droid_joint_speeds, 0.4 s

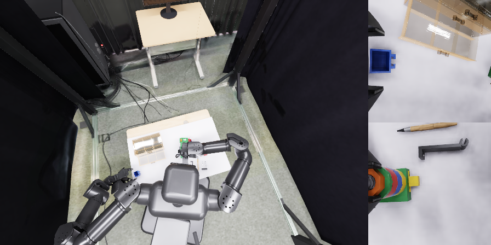R joints -85 -30 111 -126 19 9 73, 290 -19 117, 9 1 -100, -4 100 1, 35. L joints -76 143 -129 -133 17 -5 -42, 98 366 89, 33 -51 -80, -84 -54 0, 71. Camera 66 -6 1294, 38 2 -92, 8 -100 2

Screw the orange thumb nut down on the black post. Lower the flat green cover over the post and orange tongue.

[0.01, 0.01, -0.01, 0.01, -0.01, 0.02, 0.02, 0.50, 0.00, 0.00, 0.00, 0.00, 0.00, 0.00, 0.00, 0.32]
